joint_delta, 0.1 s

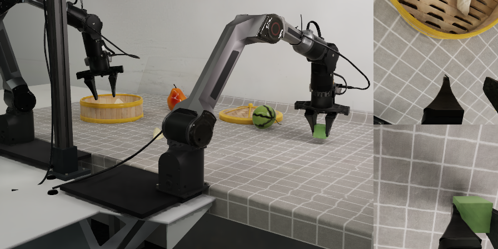R joints -12 128 -104 7 59 -23, 487 -385 36, 20 4 -98, 14 -99 -2, 28. L joints -15 77 -51 2 55 -55, 259 233 109, 19 -3 -98, 61 -78 14, 49. Camera -721 -872 336, 76 61 -22, 62 -78 0

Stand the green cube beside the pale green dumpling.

R501492498495502509497 L500500500500500500501
